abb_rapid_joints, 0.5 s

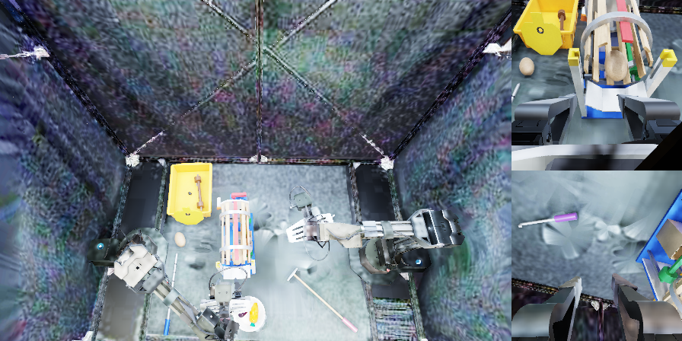R joints 2 -13 13 -19 84 73, 54 -154 240, 33 11 -94, -35 94 -1, 30. L joints -38 27 -16 41 114 -128, -119 99 189, 80 6 -60, 8 -100 1, 47. Camera -225 -6 1236, 45 2 -89, 2 -100 -1
T_ROB_R: MoveAbsJ [2.0,-12.9,13.2,-19.5,83.8,73.4], vmax, fine, tool0;
T_ROB_R: g_MoveTo 29.6;
T_ROB_L: MoveAbsJ [-37.6,27.1,-15.9,40.9,113.9,-128.3], vmax, fine, tool0;
T_ROB_L: g_MoveTo 46.6;

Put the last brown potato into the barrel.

T_ROB_R: g_MoveTo 30.3;
T_ROB_L: MoveAbsJ [-43.8,18.0,0.0,35.4,112.3,-137.8], vmax, fine, tool0;
T_ROB_L: g_MoveTo 48.0;
